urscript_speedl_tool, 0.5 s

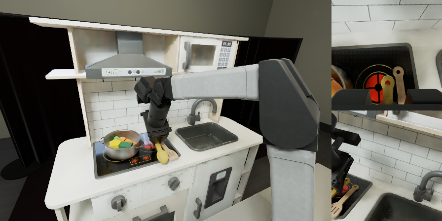R -20 327 479, -14 83 54, 94 -7 35, 13. Camera 354, 2 38 92, 100 -5 0

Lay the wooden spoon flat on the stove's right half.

speedl(in_tool([-0.003, 0.000, 0.003, 0.00, -0.01, 0.00]), a=5)
rq_move(151)
